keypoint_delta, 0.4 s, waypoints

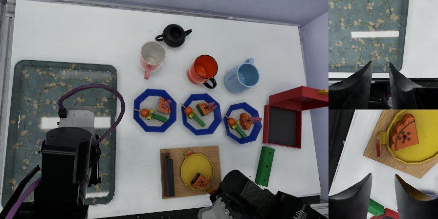R 317 604 -143, -17 98 -11, -49 1 87, 33. L -78 512 -40, -2 91 42, 100 0 3, 24. Camera 708, 21 97 15, 98 -21 0

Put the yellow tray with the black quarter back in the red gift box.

R489500480491498491484497498 L500500500504500500495500500
